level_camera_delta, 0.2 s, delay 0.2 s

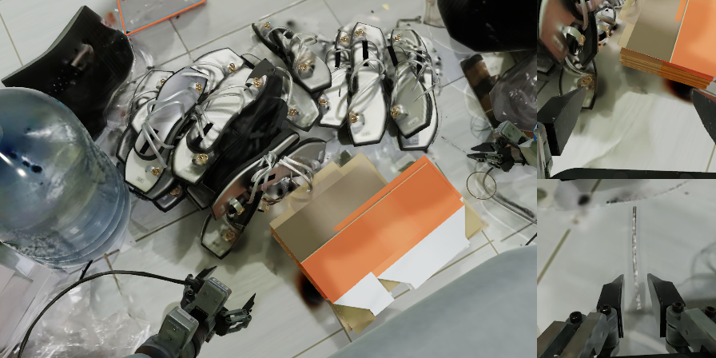R 493 1173 476, -49 81 33, 56 0 83, 21. L -61 955 136, 40 70 60, 83 0 -56, 85. Camera 1191, 0 94 33, 100 0 0

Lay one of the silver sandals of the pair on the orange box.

R501408501500500500501 L500500500500500500501
